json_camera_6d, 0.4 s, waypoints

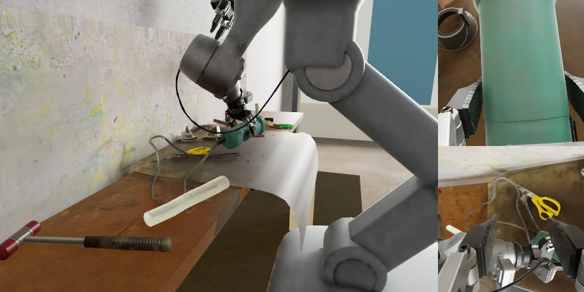R -15 -390 1212, -45 88 -15, 27 30 92, 48. L 93 -47 1245, 28 63 72, 82 23 -52, 65. Camera 325, 0 -97 -25
{"right": {"position": [-0.015, -0.390, 1.212], "rotation": [-0.852, -0.368, 0.372, 0.270, 0.298, 0.915], "gripper": 0.048}, "left": {"position": [0.093, -0.047, 1.245], "rotation": [0.497, -0.738, 0.457, 0.823, 0.234, -0.518], "gripper": 0.065}}

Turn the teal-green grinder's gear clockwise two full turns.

{"right": {"position": [-0.016, -0.390, 1.211], "rotation": [-0.853, -0.368, 0.371, 0.267, 0.303, 0.915], "gripper": 0.048}, "left": {"position": [0.099, -0.031, 1.255], "rotation": [0.527, -0.679, 0.512, 0.800, 0.192, -0.568], "gripper": 0.024}}
